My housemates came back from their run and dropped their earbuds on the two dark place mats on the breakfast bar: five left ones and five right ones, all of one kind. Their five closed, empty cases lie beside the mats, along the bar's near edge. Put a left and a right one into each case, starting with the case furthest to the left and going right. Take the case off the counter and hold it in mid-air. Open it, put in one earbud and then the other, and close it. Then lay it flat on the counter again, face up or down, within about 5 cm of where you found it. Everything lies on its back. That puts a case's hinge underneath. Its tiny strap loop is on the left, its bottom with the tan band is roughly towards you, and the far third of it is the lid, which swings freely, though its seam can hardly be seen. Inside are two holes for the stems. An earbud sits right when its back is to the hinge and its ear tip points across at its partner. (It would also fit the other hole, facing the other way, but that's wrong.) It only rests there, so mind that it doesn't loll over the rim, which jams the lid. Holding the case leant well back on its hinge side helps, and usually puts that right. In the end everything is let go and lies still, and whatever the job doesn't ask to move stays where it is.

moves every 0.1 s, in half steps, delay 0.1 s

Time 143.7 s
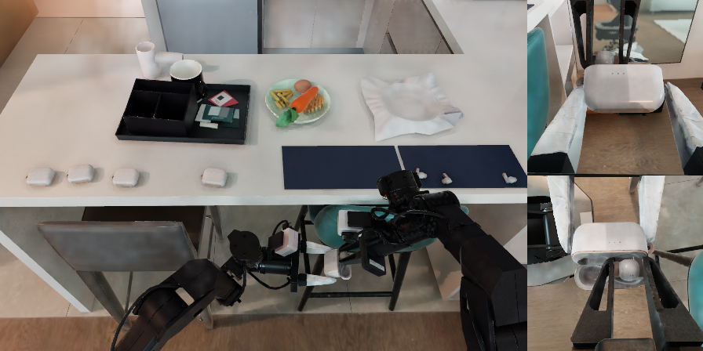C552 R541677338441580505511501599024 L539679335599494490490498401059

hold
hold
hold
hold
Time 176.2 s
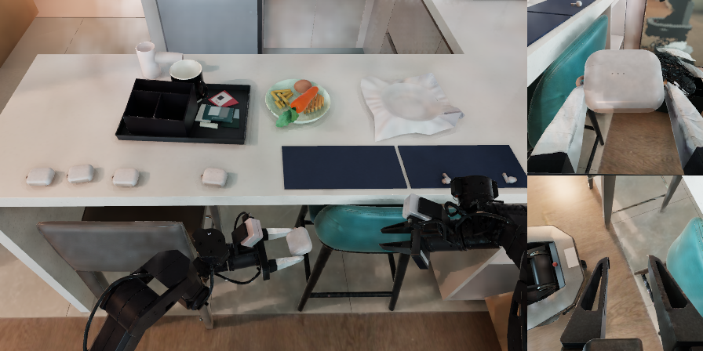C552 R563668344425560527533498594032 L519677348597497523523496403059

R557504526502520504500 L438496540496470502490
R553504522504518503500 L444498535496474502490
R554506521503518501500 L442498536497474504490
R558504523501520502500 L440498540497472504490
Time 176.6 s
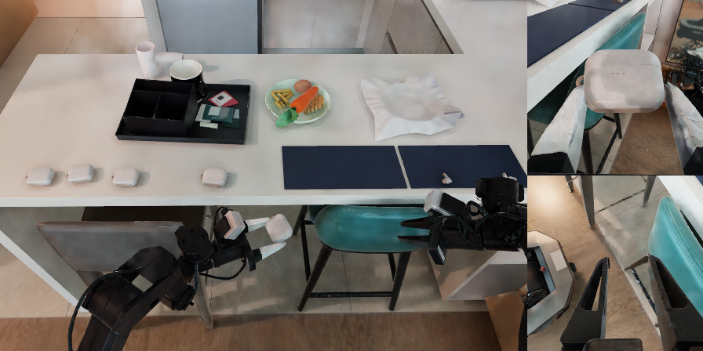C552 R573668349428559538545497589032 L509676355592499540540494409059

R553504522501518502500 L445498537497474504490
R553504522503518501500 L443498538497474504490
R556504524504518503500 L439498538497472504490
R550504521504516503500 L444498535497476504490
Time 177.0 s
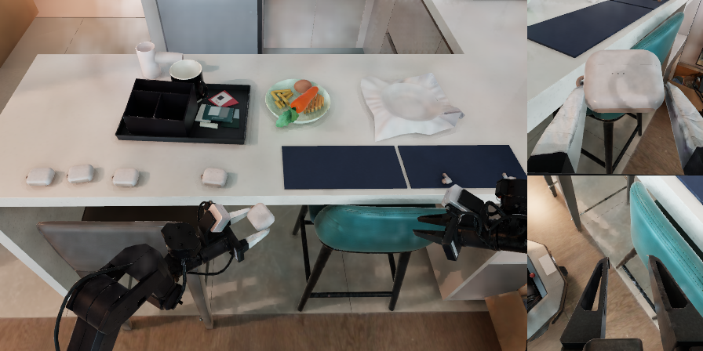C552 R583669353433557547555497583032 L498676362583502556556494417059

R553506522501516502500 L444500535497474504490
R556504524503518501500 L438500540496470505490
R550504521503516501500 L445500532496476502490
R550504521503516501500 L444496535496476502490
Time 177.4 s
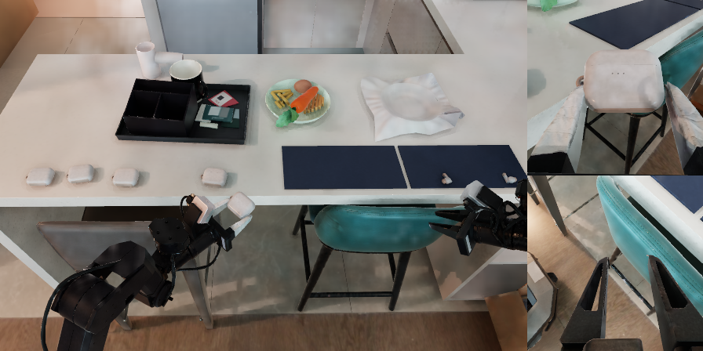C552 R593669357438555555564496576032 L488675369571505570570494429059

R554504523503518501500 L438496540497470504490
R549504519503516501500 L444494535499474503490
R549504519503516501500 L446492534499476503490
R553504522503518501500 L438494540497472504490
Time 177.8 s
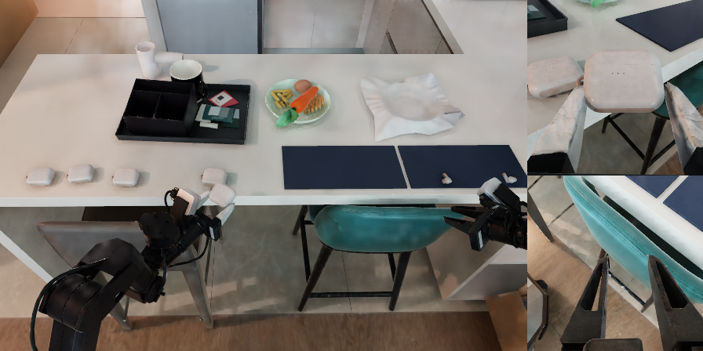C552 R603670361443553563572496569032 L477675376557507582582494443059

R549504519503516501500 L445494537499474503490
R549504519501516502500 L445492537499474503490
R553504522501516502500 L440494540497472504490
R546504518503514501500 L447492536499476503490
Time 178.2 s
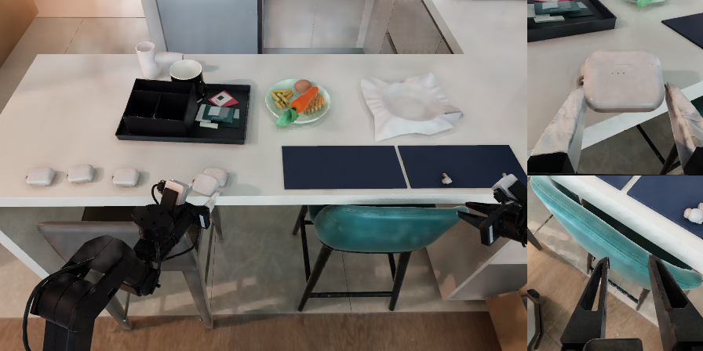C552 R612670365450552569580496560032 L466674383541510591591495459059

R546506518503514501500 L443494538499474503490
R550504521503516501500 L438498540497472504490
R544504519502514499500 L445500537497476504490
R545504516502514499500 L443500538496474502490
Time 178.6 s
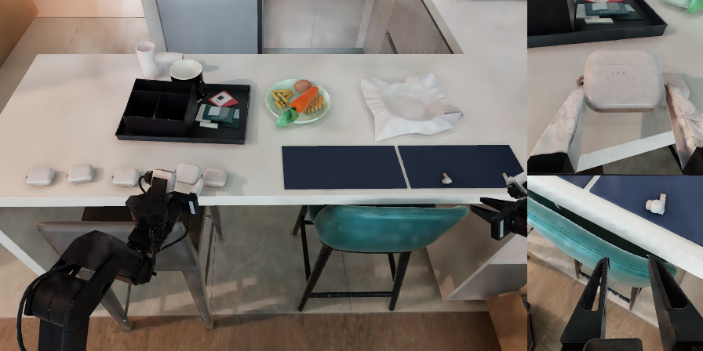C552 R621670369457550575585496552032 L455672390524512596597497476059

R549504519503516501500 L438502540495470503490
R544504517503514501500 L447504533495476503490
R546504518501516502500 L461518528485480501490
R555504522501518502500 L468534529474478503490
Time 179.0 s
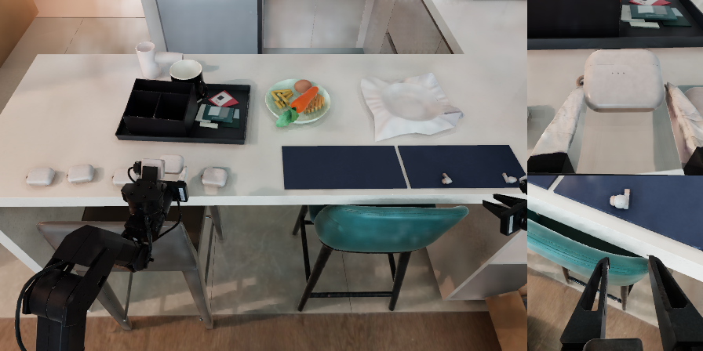C552 R629671372464549579590496543032 L445673396506516599600498494059

R563504525504520500500 L483544523468480504490
R562506523504520503500 L498550517465486503490
R557506521504518503500 L503544510470492500490
R558506523503518501500 L504538507479496500490
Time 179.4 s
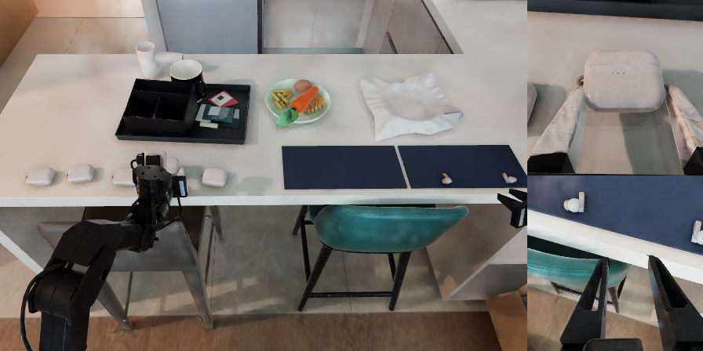C552 R641671377474546584595497531032 L442681400494537593600500506059

R554506523503518501500 L500524504488498499514
R550508525503518501500 L499510503496498500513
R546510523503516501500 L499490485498498501510
R545508524503516501500 L501474468
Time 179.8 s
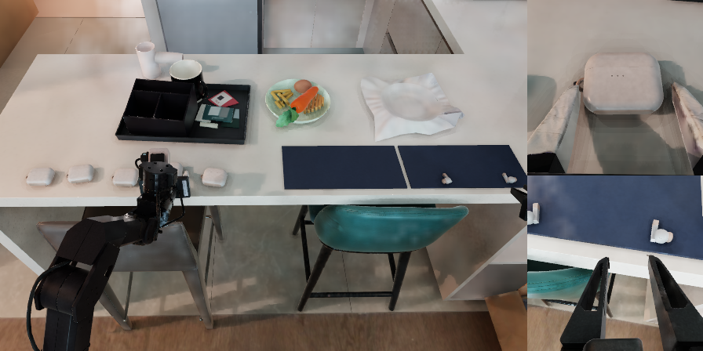C552 R651672381484545588598498519032 L442684400493543590600500508070

R534512525503516501500 L513460452500502500507
R520512528503512501500 L522454445500506500506
R508510519501506502500 L518472461
R502512520500506500500 L535488472499508498500
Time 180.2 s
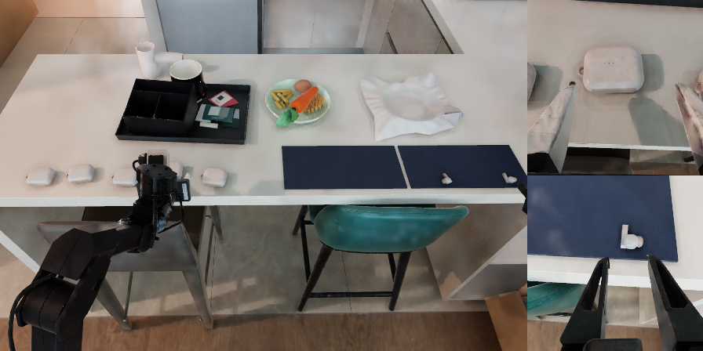C552 R657674385492543590600499510032 L445676392495542591600500505076

R504514520500510500500 L556502474497514499500
R501512518501508502500 L556512477496514502500
R500512516503506501500 L558508480498514501500
R503508514502506499500 L556506481498514501500
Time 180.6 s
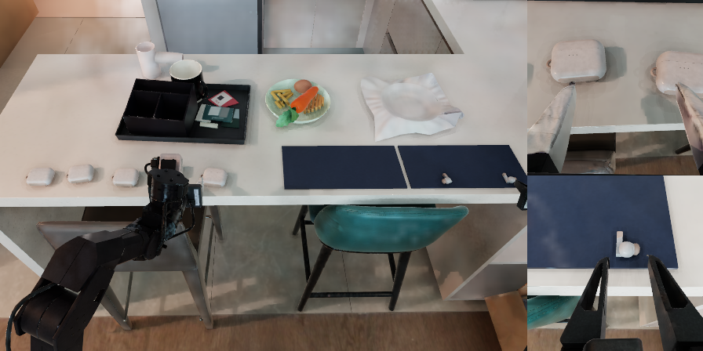C552 R658675389497542591600499504032 L455675388502542591600500498076

R502510512500506500500 L552506483498514501500
R500508509 L535506488498510501500
R499504507 L526506493498506501500
R501500506501502502500 L526506493498506501500
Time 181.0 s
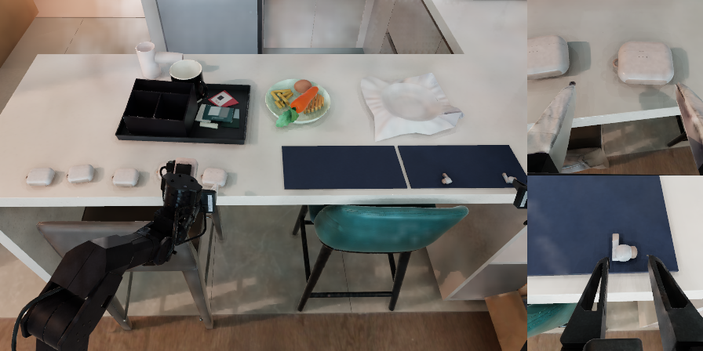C552 R659677391499542591600499501032 L463675386509542590600500491076

R501502506 L527508492498508501500
R501502506500502500500 L524508494498506501500
R500502504 L518508495498504501500
R497502504 L516506496498504501500
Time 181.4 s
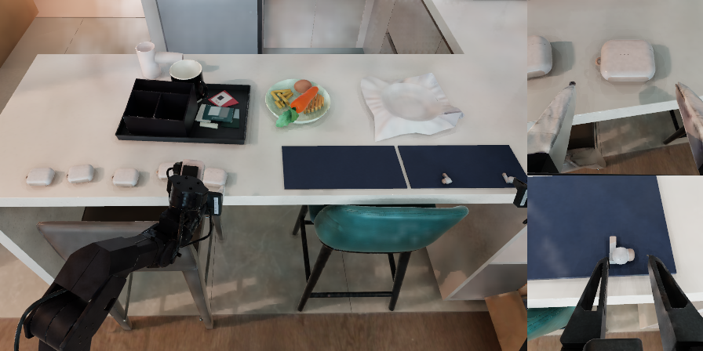C552 R659677391500542591600500500032 L468674384512542590599500487076

R497502504500502500500 L516506496
R498502505 L516506496498504501500
R498502505 L516510496
L508510498
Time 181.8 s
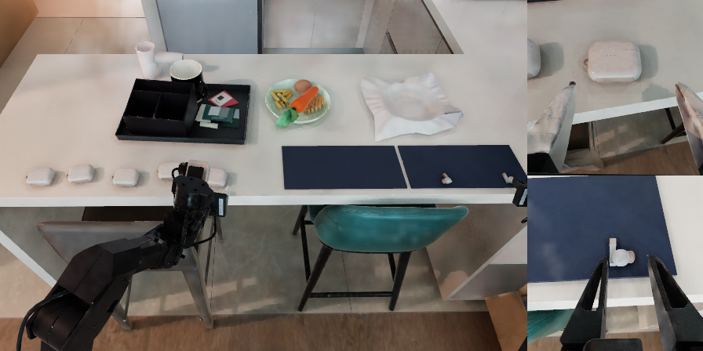C552 R659677392501542591600499499032 L471674383514542590599500484076

L503510501
L500508500
L498508501
L498510501
L498508501
L498506501
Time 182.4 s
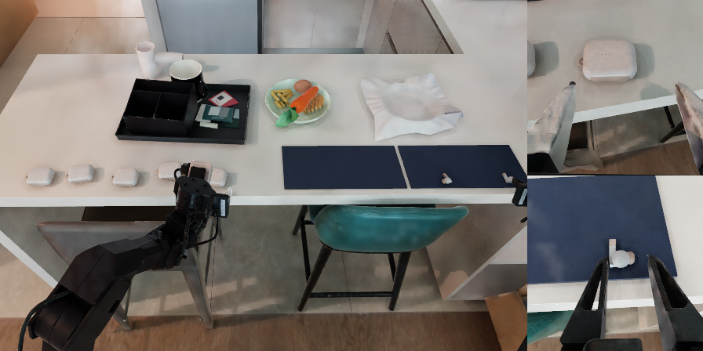C552 R659678392501542591600499499032 L472674383515542589599500484076

L498504501
hold
hold
R498514513500504500500 L491514521500498500500
R498526522 L484524538502496499500
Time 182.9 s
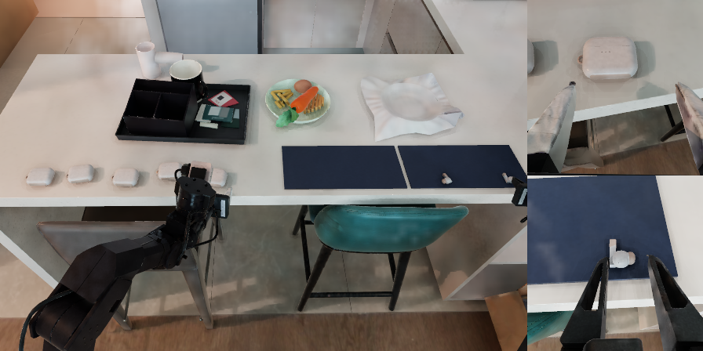C552 R659678393502542591600499498032 L472675384515543589599500484076

R493526520 L484526534
R496524514 L490526528498496501500
R503514510 L498520526
R502510508 L501516527
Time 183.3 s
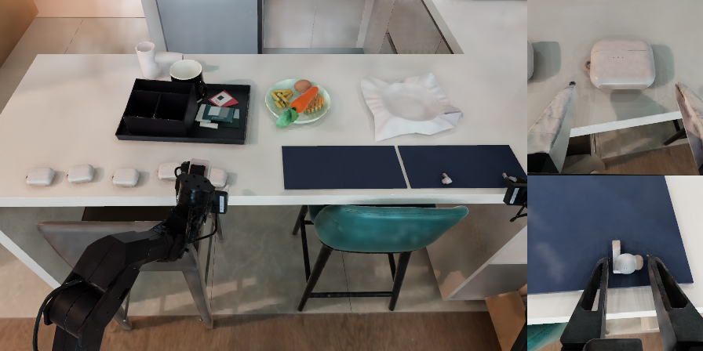C552 R658682396503542591600500497032 L470680389513543589599500486076

R501510506 L496516522
R500510504 L499512514
R501504502 L499508512
L499508512
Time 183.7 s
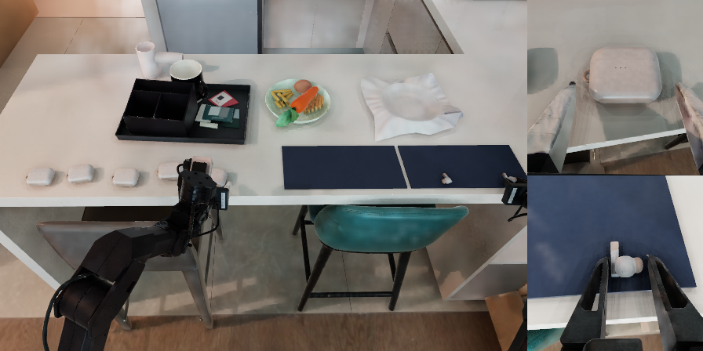C552 R659684397503542591600500497032 L470682393512543590599500487076

L499510514
L499510514
L500508513
R500500500500502500467 L500504509501500502460
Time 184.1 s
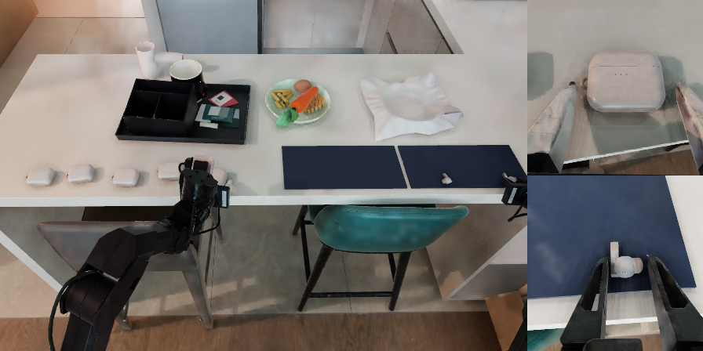C552 R659684397503542591600500497032 L470684395512542590599499487076

R500500500502502499467 L497504504501500502460
R498500501500500500477 L498502501500500500460
R497502499499500503477 L497502499498500501460
R500500500500500500477 L497502499498500501460
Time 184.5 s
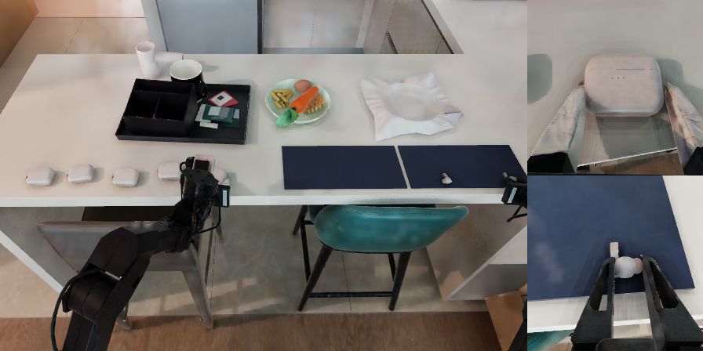C552 R659684397504541591600499496023 L470684396512542590599500486059

L498500501500500500460
hold
hold
hold
hold
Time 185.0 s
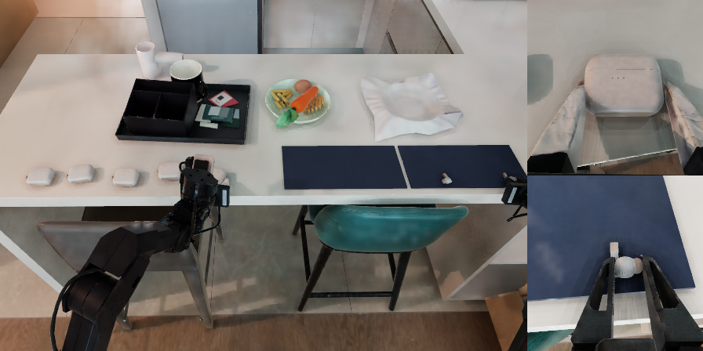C552 R659684397503542591600500496023 L470684396512542590599500487059

hold
R499476489497490499490 L502472499503510496490
R497450481495480496490 L502442499506520494490
R487438471494478494490 L505436493507522492490
R476440463495478491490 L513438486510522490490
R463448461496478493490 L517452482510522493490
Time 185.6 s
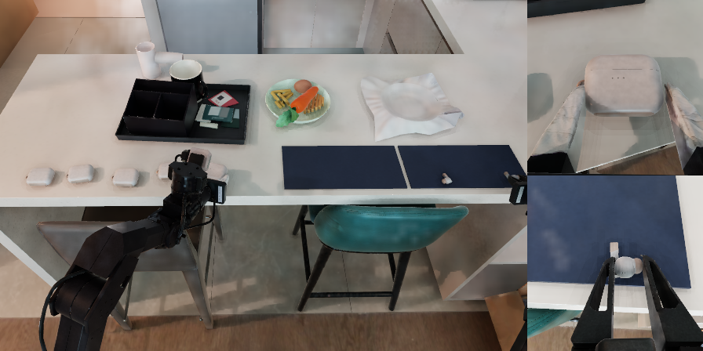C552 R656678393492546588599497510023 L472677396526540588596497473059

R445462475496478493490 L531476469506524494490
R432474484494476494490 L543488458507526492490
R435486494494478497490 L543494461507522492490
R438490486494480497490 L544498460506522494490
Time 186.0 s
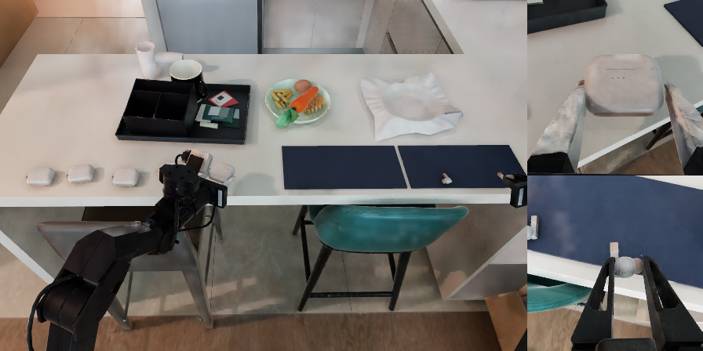C552 R645671388481550584596492527023 L478673390543534584590493457059

R438492474494480494490 L544498460506524494490
R435494467493482495490 L543496458507524492490
R432482466495482496490 L542498459507522492490
R429482466495480496490 L542502459505522493490
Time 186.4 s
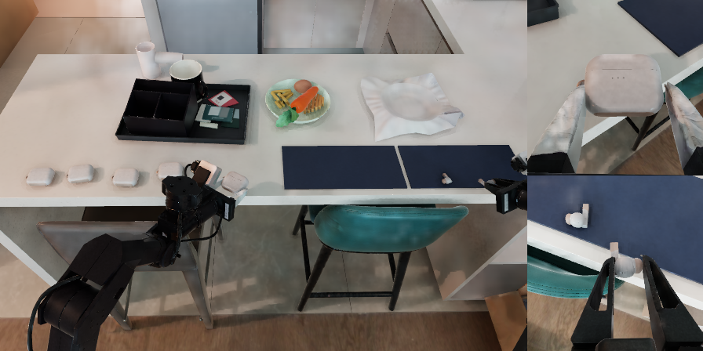C552 R633672384471555578591491540023 L486674383557529577581491443059

R432486462495480496490 L543502458505524493490
R457490475496486497490 L529502473503514496490
R457490475496486497490 L527504474503514496490
R445490470495484496490 L535502468506520494490
